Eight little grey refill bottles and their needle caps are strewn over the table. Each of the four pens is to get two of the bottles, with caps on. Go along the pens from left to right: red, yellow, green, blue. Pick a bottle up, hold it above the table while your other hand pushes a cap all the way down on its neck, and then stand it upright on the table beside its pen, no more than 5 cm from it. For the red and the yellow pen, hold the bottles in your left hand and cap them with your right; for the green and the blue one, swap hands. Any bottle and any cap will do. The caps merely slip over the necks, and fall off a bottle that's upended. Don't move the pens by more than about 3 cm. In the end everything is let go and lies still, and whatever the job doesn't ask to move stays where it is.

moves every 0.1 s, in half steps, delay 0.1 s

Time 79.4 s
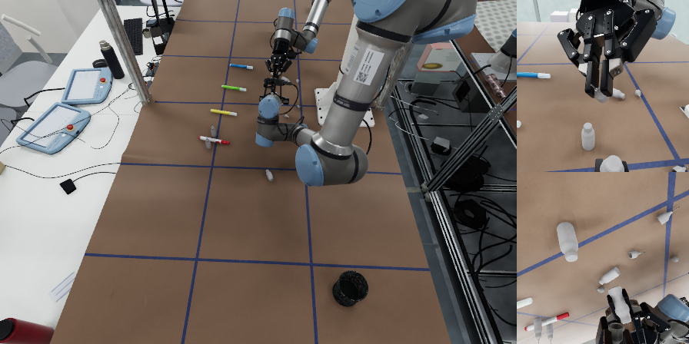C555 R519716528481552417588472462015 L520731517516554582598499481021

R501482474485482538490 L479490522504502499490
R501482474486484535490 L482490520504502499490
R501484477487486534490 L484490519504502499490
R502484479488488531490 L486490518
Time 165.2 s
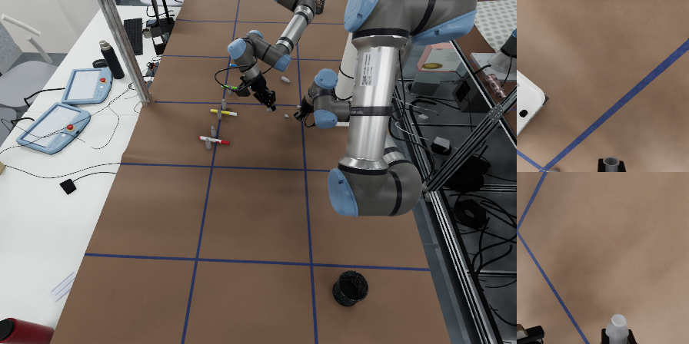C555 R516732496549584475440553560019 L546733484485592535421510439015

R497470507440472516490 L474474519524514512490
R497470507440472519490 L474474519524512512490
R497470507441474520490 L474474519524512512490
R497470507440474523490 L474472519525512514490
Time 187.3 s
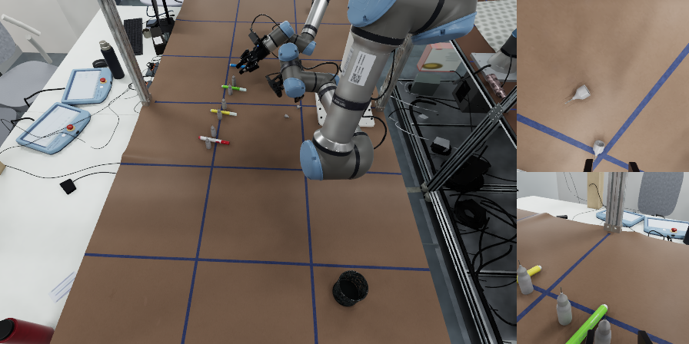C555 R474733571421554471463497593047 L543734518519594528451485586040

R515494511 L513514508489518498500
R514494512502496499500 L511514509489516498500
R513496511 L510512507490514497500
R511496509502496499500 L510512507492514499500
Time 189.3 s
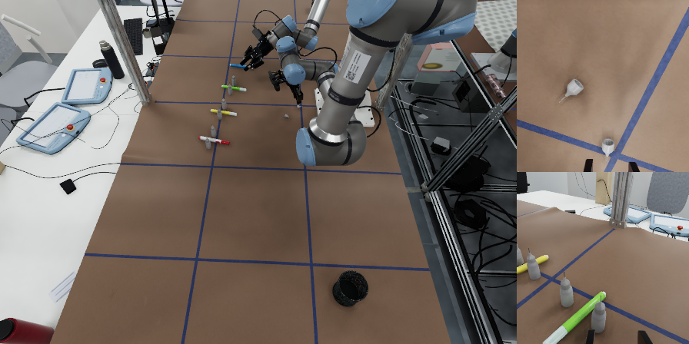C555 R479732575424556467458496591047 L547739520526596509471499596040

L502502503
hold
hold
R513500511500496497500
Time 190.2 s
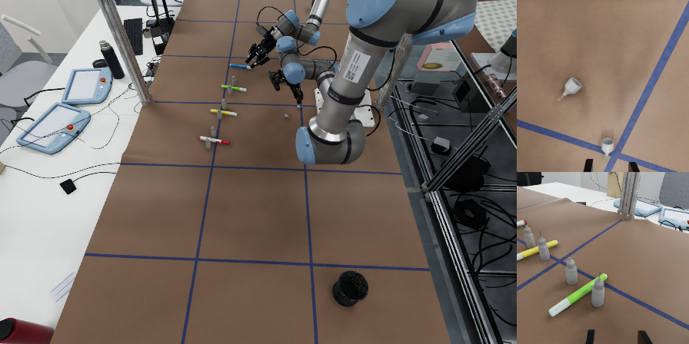C555 R489733584431561461448496585047 L548740521527596508472500596040

R681470636509444486500
R686452632508442487500
R682440626506442488500
R654442604506452491500
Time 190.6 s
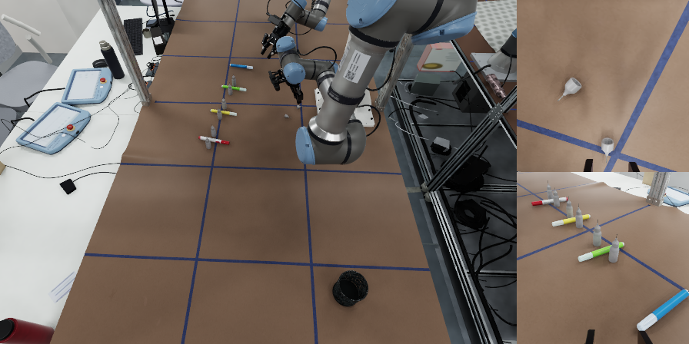C555 R511731601446567449429496571047 L548740521527596508472500596040

R607456571504466495500
R565472542502480496500
R534484523502490499500
R515492511
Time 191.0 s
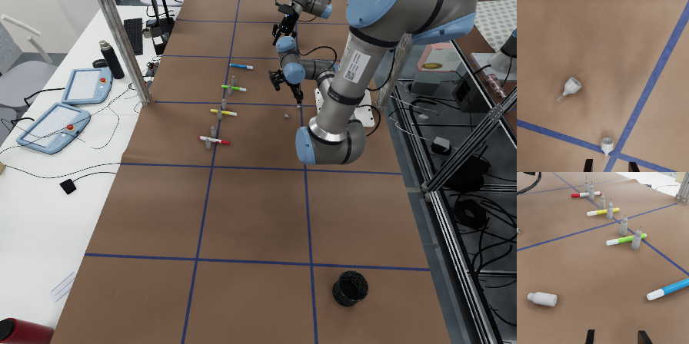C555 R526725611457569442419497558047 L548739521527596508472500596040

R506496505
R504498502
hold
hold
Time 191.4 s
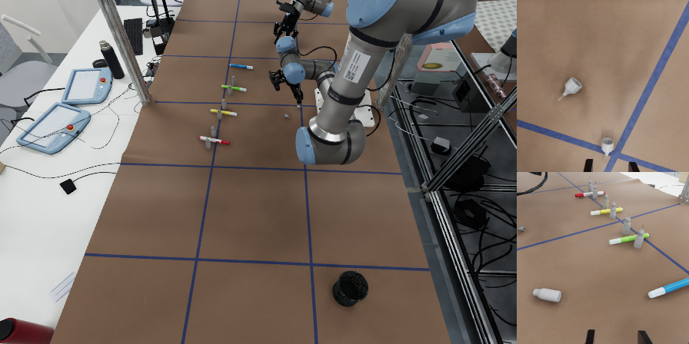C555 R528724612458569442418497557047 L548740520527596508472500596040

hold
R519524516500492497500
R567572553501476494500
R618612595503462493500
R631616610501458494500
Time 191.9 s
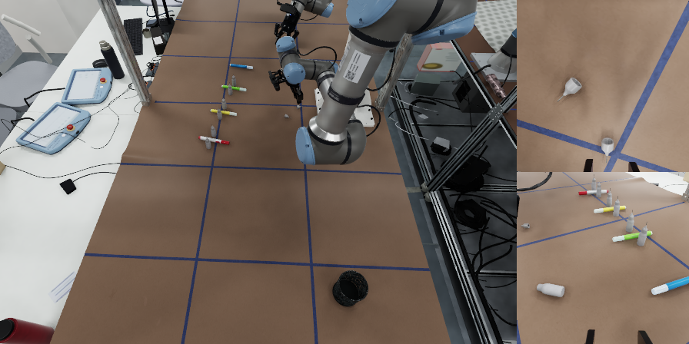C555 R531727614460570440416498554047 L548740520527596508472500596040

R605590592501466494500
R571558565500478497500
R540530538500488497500
R520516520500494500500
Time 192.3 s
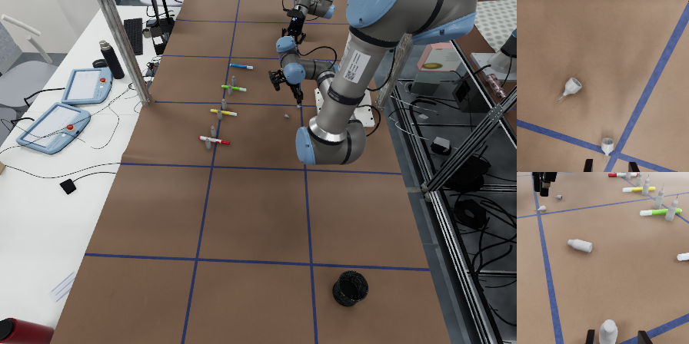C555 R544739625471571435409500541047 L548740520527596508472500596040

R510508510
R504504505
hold
hold
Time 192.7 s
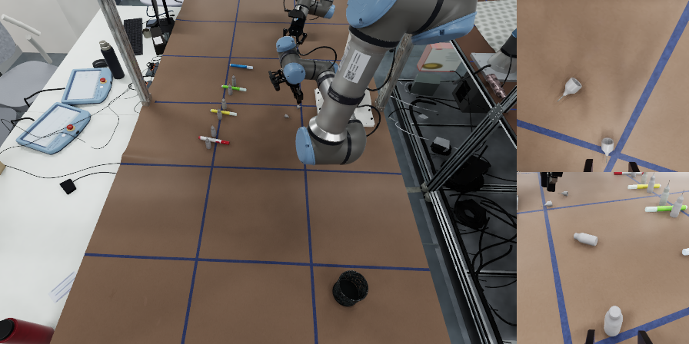C555 R546740626472571435408500539047 L548740520527596508472500596040

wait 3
R497506492 L503508500
R495512486 L504516499
R494518482 L507524500
R492522479 L510532500
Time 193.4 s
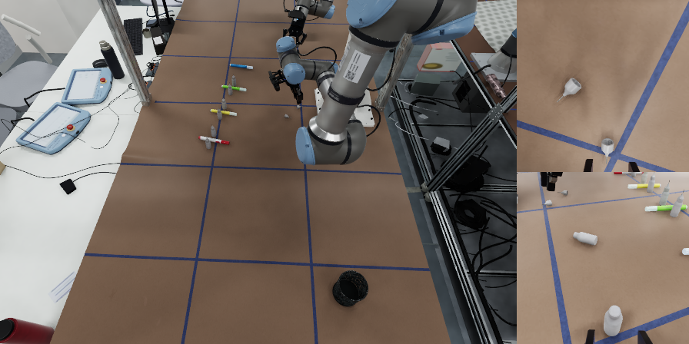C555 R545741626472571435408500539047 L548740521527596508472500596040

R492526479 L513534501500502500500
R491526477 L513536501
R491526477 L513536501
R491526477 L513536501
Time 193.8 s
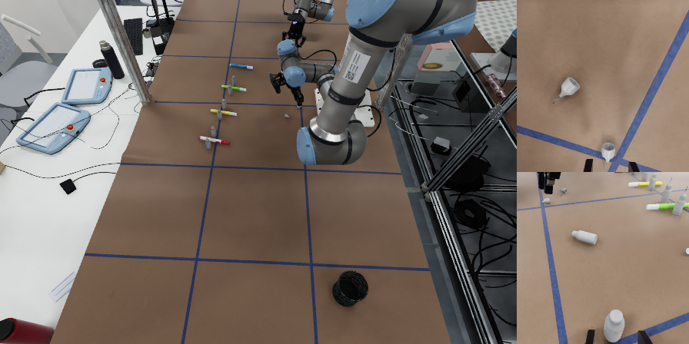C555 R544743624472571435408499539047 L549744521527596508472500596040

R491526477 L513536501
R492524479 L510534500
R493520480 L510530500
R496518484 L507526500
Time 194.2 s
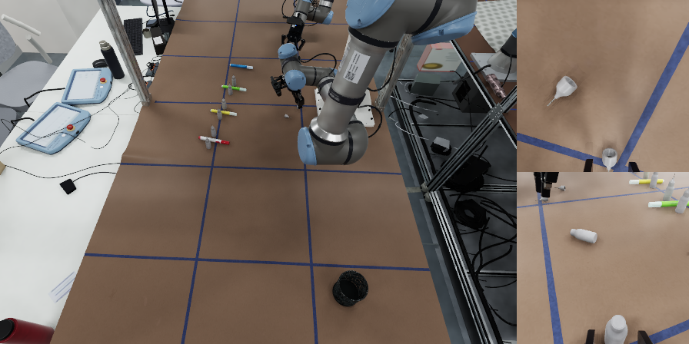C555 R543746621472571435408499539047 L550748521527596508473500596040

R495514486 L507520500
R497510490 L506514501
R497508492499500498460 L504510499500500500460
R499504496499500498460 L504508499500500500460
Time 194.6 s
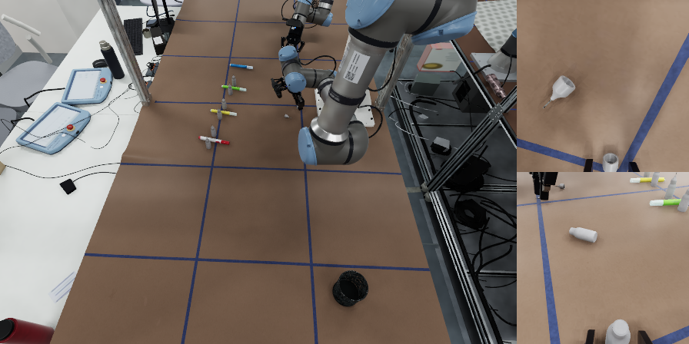C555 R543748619472571435408499539047 L551750521527596508473500596040

R499502496499500498460 L503506500500500500460
L503504500
R499500498500500500461 L502502499500500500473
R499500498500500500475 L502502499500500500485
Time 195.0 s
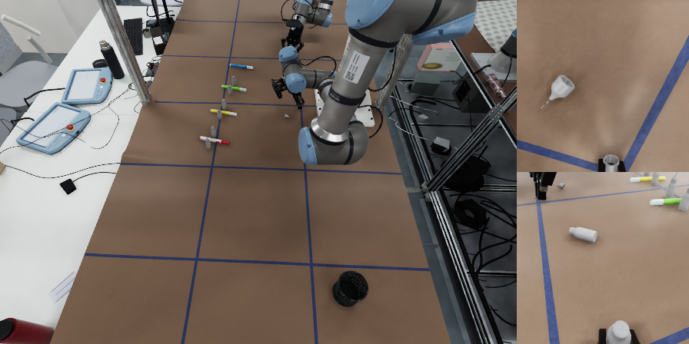C555 R543749619472571435408500539022 L551751521527596508473500596015

R500500500500500500480 L502502499500500500485
R500500500500500500480 L502500499500500500485
R500496500500500500480 L502498499
R500492500 L500494497
R500484500 L500484497
R500476500 L500476497
R501470502 L500468500
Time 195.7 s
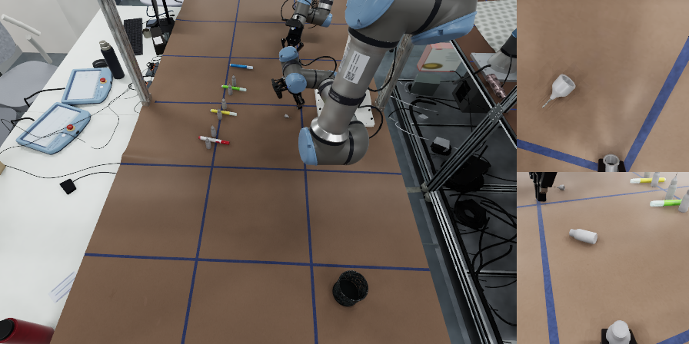C555 R543748619472570435408500539020 L551750521527596508473500596015

R501466502 L500462500
R501464502 L498460501
R500462503 L497460500
R500462503 L497460500
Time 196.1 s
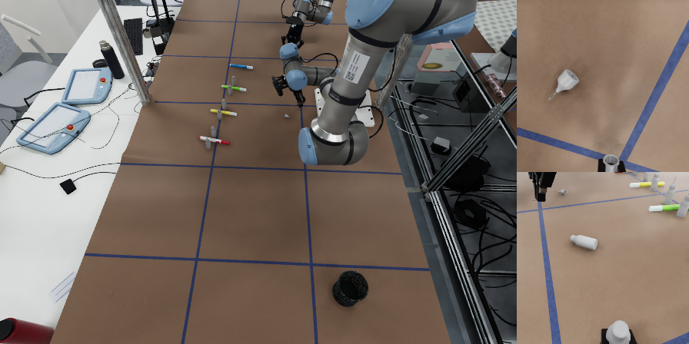C555 R543744619472570435408500539020 L551747521527596508473500596015

R500462503 L497460500
R501470502 L497468500
R501480502 L497476500
R501488502 L497484500
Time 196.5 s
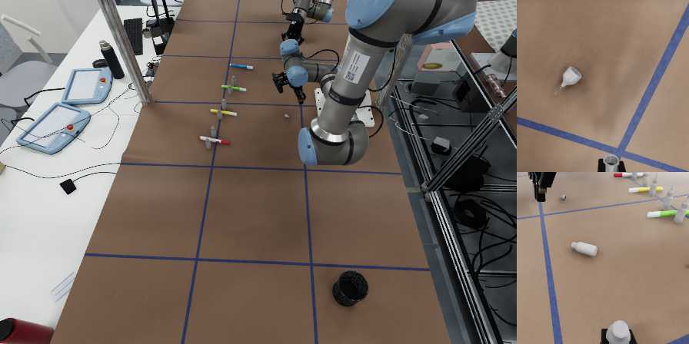C555 R543740619472570435408500539020 L551743521527596508473500596015

R501494502 L497490500
R501496502 L497494500
hold
hold
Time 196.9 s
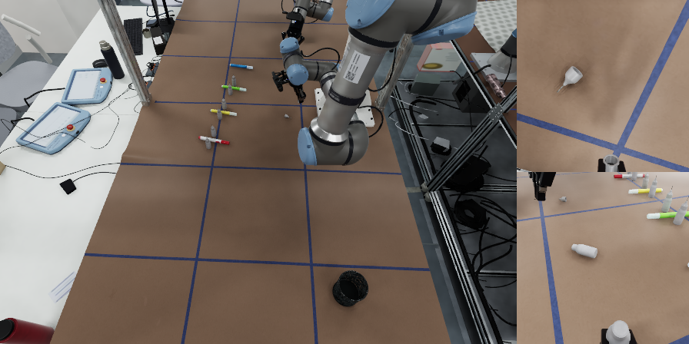C555 R543739619472570435408500539020 L551741521527596508473500596015

hold
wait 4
L499502506
L494502516502496503490
L488500535508490504490
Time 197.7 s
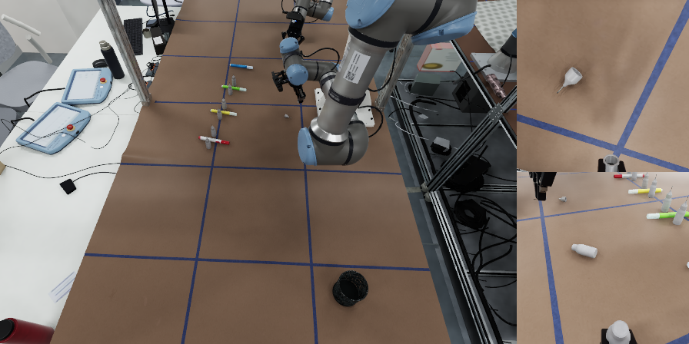C555 R543739619472571435408500539020 L551741521527596508473500596015

L479496560515482507490
L469492584520474508490
L463486606527466507490
L455478626533458508490
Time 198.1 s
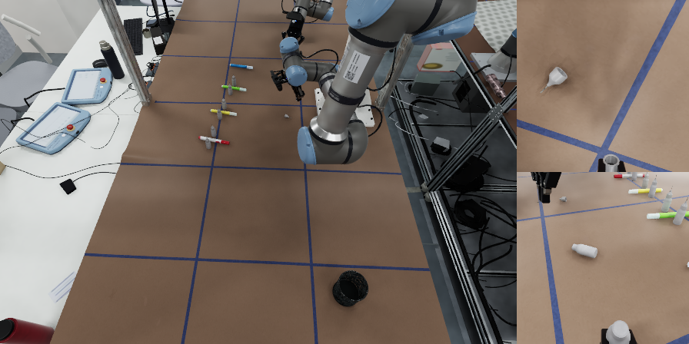C555 R543739619472571435408500539020 L549741527524596514467494594015

L447468642539452506490
L441458654547446503490
L438444660552442500490
L436430664558440495490
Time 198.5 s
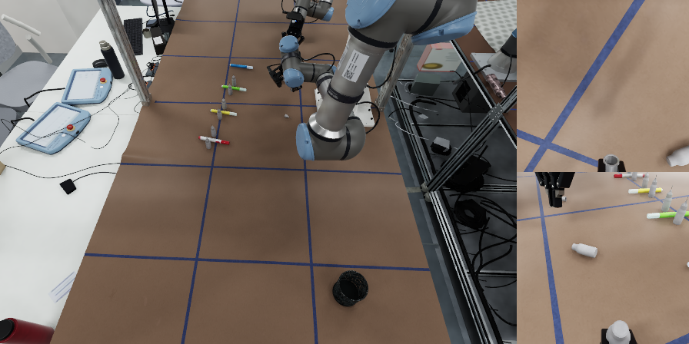C555 R543739619472571435408500539020 L543739543516593533450479584015

L436416662562438490490
L438402658564438483490
L441390648568438478490
L443378637571440471490
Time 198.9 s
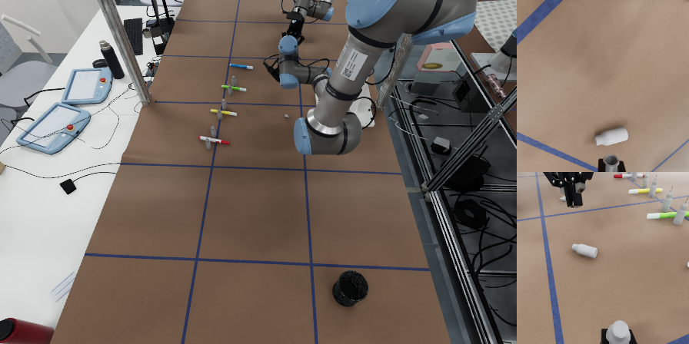C555 R543739619472571435408500539020 L535730562507581558430463561015

L447370622571444466490
L453366605574450462490
L457364588571456459490
L463366571568462458490
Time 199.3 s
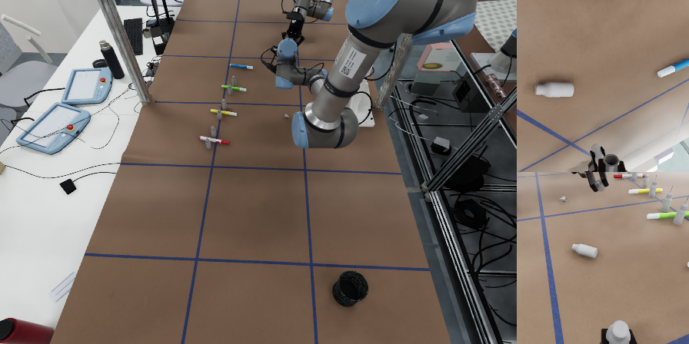C555 R543739619472571435408500539020 L529716577500560580414460530015

L468372555566468458490
L473380541560474460490
L477392529555478463490
L480406520545484467490
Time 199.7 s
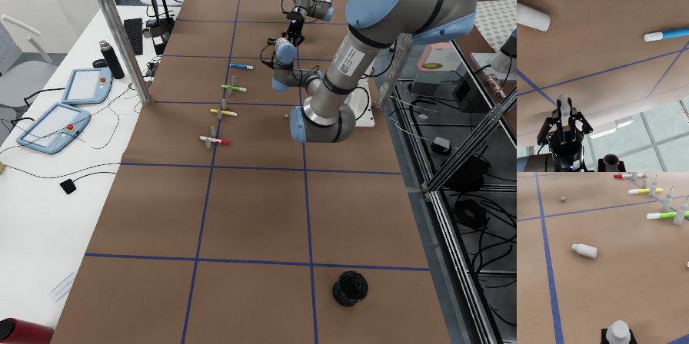C555 R543739619472571435408500539020 L525701584496537593405471507015

L485424513537488473490
L489442508528492480490
L492462506518496487490
L495476504510498493490
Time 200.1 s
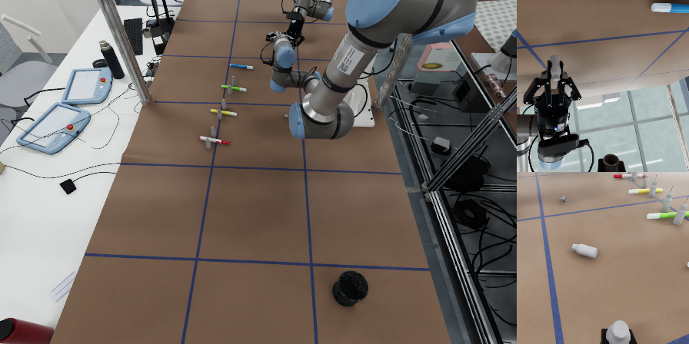C555 R543739619472571435408500539020 L523692586494522597402482498015

L498484504505498496490
L498490504
L500492503
L500492503
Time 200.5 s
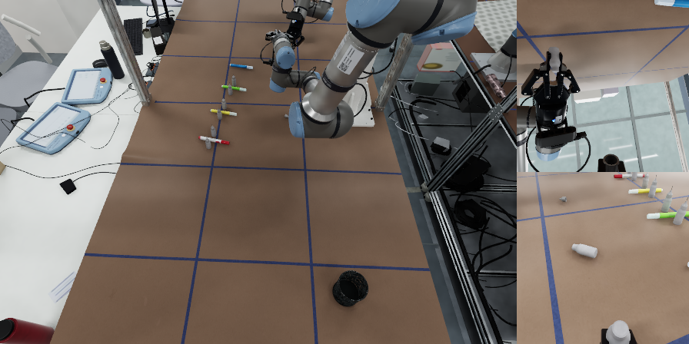C555 R543739619472571435408500539020 L522690586493519598401484496015

L501492504
L502494503
hold
hold
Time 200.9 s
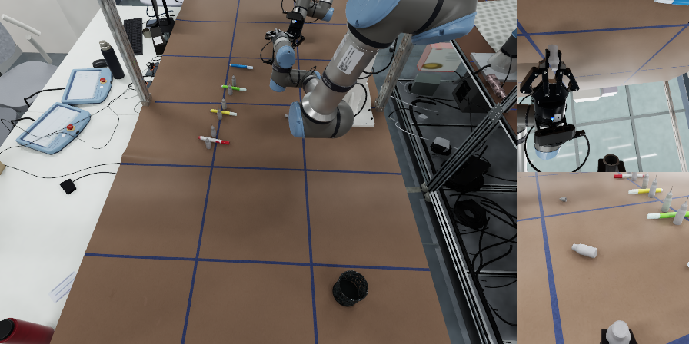C555 R543739619472571435408500539020 L522689586493519598401484496015

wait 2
R496498491497498500490
R487490465489496498490
R472474424475490496490
R455454382461482494490
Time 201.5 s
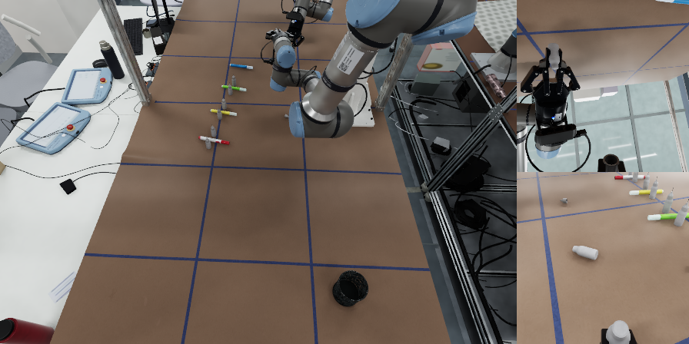C555 R542738617473570433408501539020 L523689587493519598401484496015

R436426346448472496490
R419398326440462499490
R407372323439452504490
R401354335442444512490
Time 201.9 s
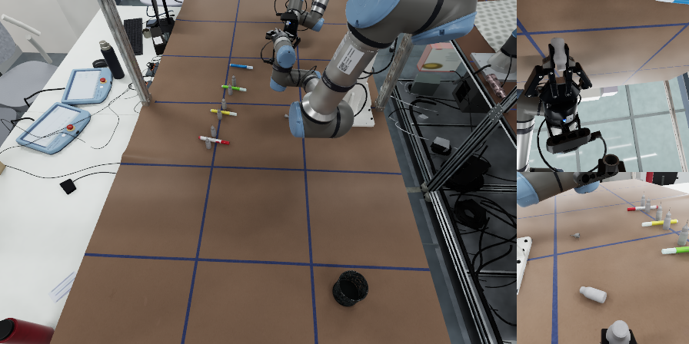C555 R536731600482555419404510528020 L523689587493519598401484496015

R400348358448440517490
R407354387459442522490
R419372418469448522490
R438402448480460520490
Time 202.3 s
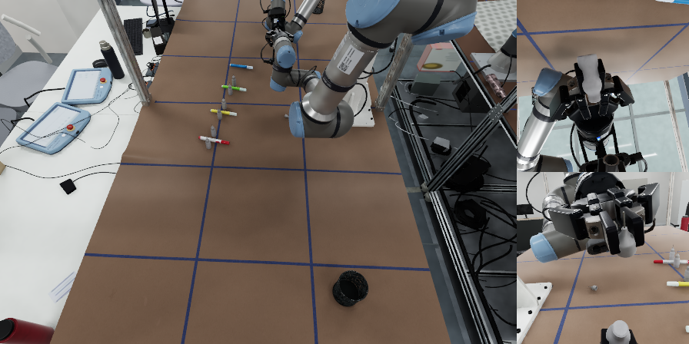C555 R524713582500535406400508503020 L523689587493519598401484496015

R459436470488474514490
R475464486494484509490
R487482492496492505490
R493492497
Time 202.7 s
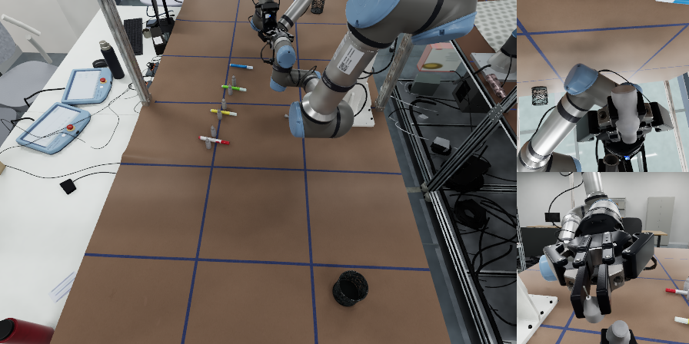C555 R518704577511529405401501489020 L523689587493519598401484496015

R496496498
hold
hold
hold
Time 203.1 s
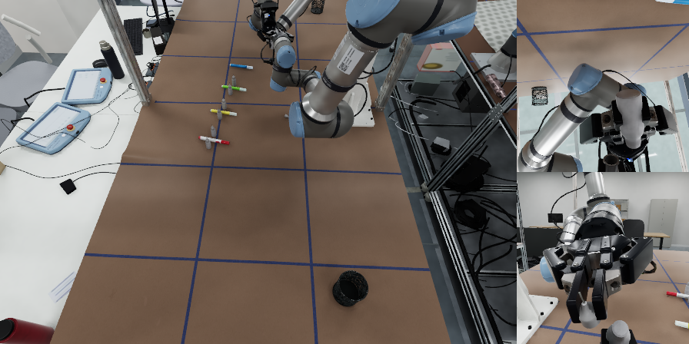C555 R518703577512528405401500488020 L523689587493519598401484496015

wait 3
L496506498498506511490
L493510497496512522490
L491514494493516532490
L489514495494520539490
L488510497494522539490
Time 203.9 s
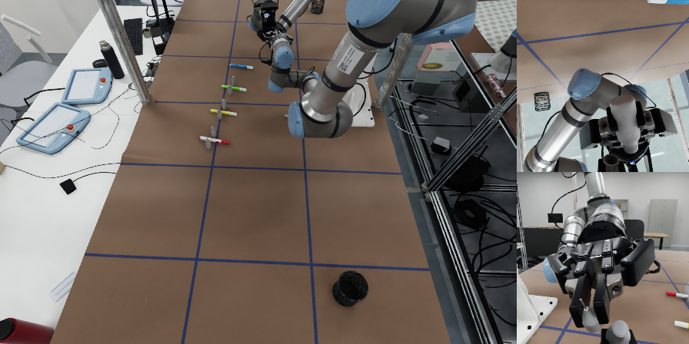C555 R517703577512528405401500488020 L522691586495520598403477500015

L486510495494522539490
L489506498497516530490
L489502498498510521490
L487500499499506513490
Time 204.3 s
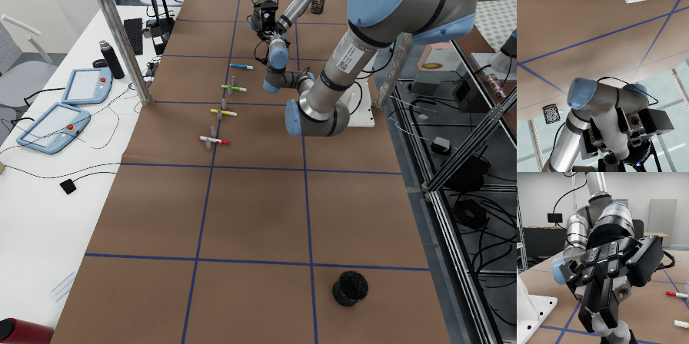C555 R517703577512528405401500488020 L521692585500523597408462509015

L490498500500504507490
L490498500
L490498500
L491498501
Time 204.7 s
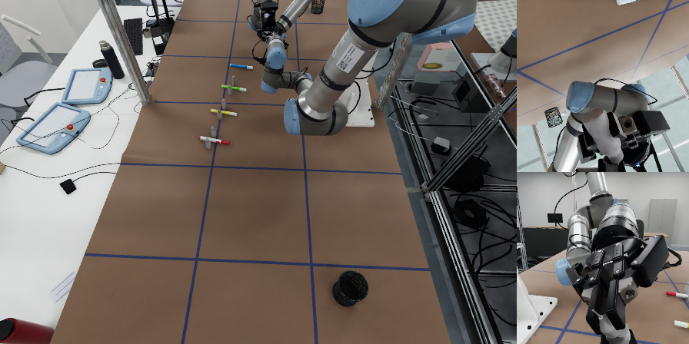C555 R518703577512528405401500488020 L519693585501523597410459511015

L491498501
L491498501
L493498500
L493498500
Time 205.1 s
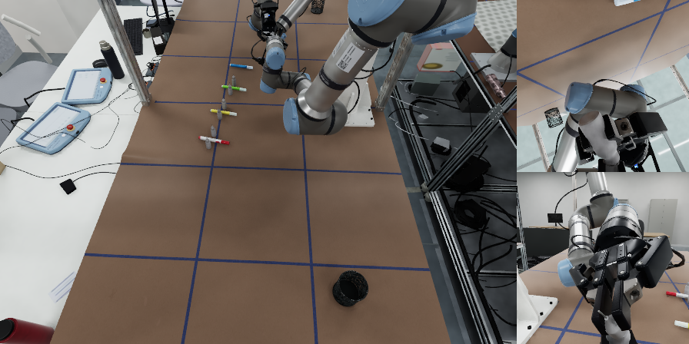C555 R518703577512528405401500488020 L518693585502523597410459511015

L493500500
L492500499502498496490
L494502499501496492490
L492502499503488480490
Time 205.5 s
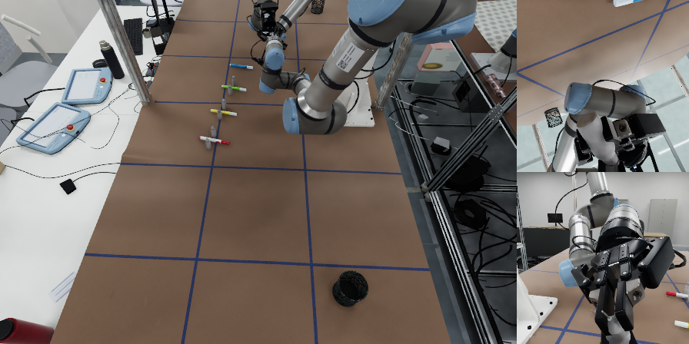C555 R518703577512528405401500488020 L518693584502523597409459511015

L490502497502482469490
L492502499503482470490
L492504499505478462490
L492504496506476457490
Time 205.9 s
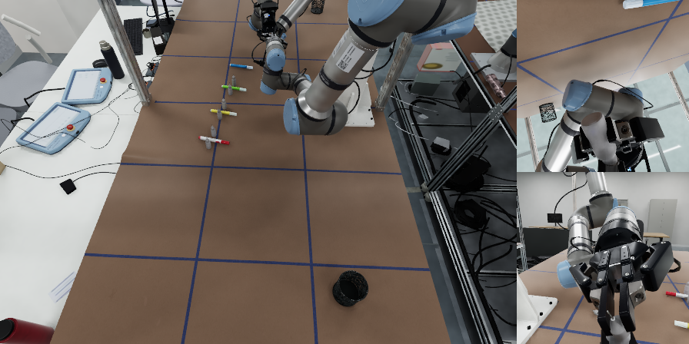C555 R517703576511528405401500488020 L517693584499521598405468506015

L493506497505474452490
L495506496505472449490
L498506497504476458490
L500508497503480466490
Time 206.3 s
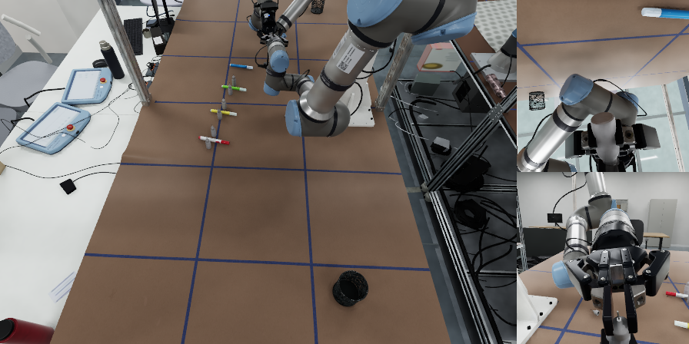C555 R517703576511528405401500488020 L516693584493520598401487495015

L500506497502488479490
L502504499501492487490
L502502499501496494490
hold
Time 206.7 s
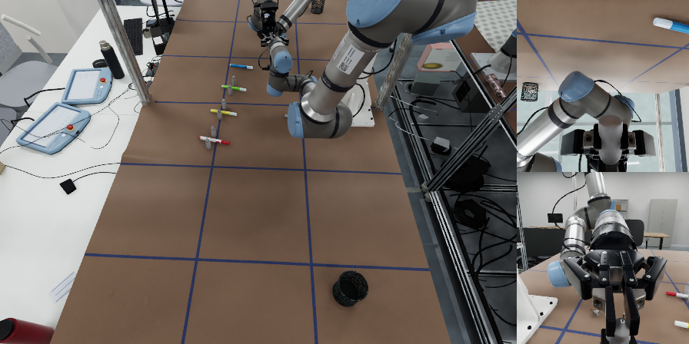C555 R518703577512528405401500488020 L516694584488520597401498489015

hold
hold
L503502500
L503502500
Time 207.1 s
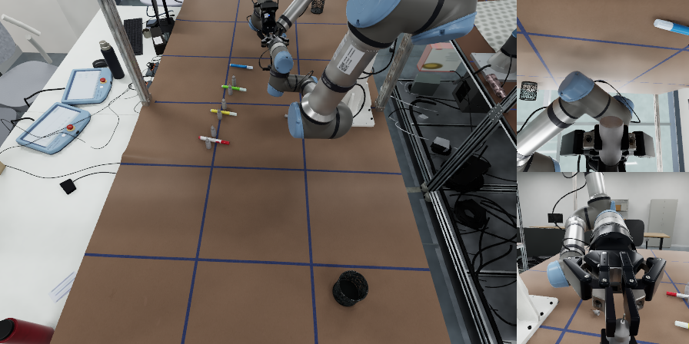C555 R518703577512528405401500488020 L516694584488520597401498488015

L503504498
L503504498
L500504497
L500506497
L500504497500500500525
L500504500500500500525
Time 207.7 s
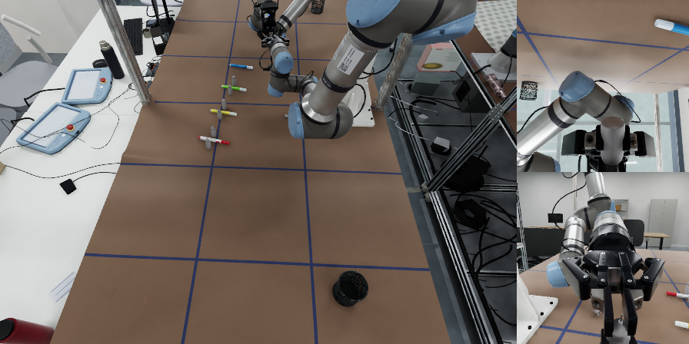C555 R518703577512528405401500488020 L517694583488520597401498488015

L500504500499500498525
L500502500499500498525
L500492497499502498517
L499482496
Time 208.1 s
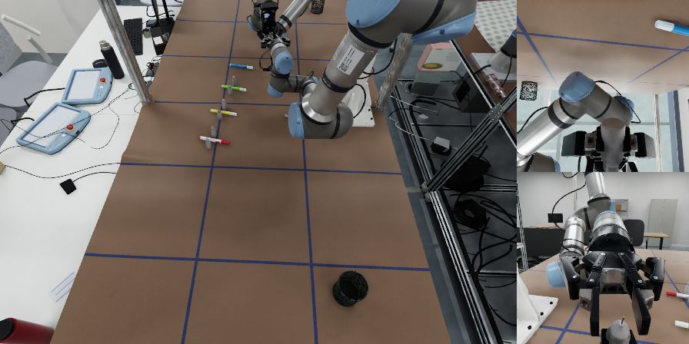C555 R518703577512528405401500488020 L517695583488520597401499488038

L500470493
L497464492
L497460492
L498460494
